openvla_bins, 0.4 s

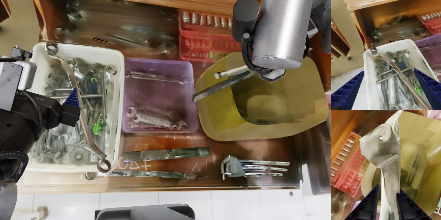R 230 -112 627, 28 0 96, 47 87 -14, 33. L -239 -54 511, 5 -60 80, 94 29 17, 103. Camera 717, 24 -26 -94

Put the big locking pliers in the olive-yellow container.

166 126 129 128 135 147 0 128 128 128 128 128 128 255
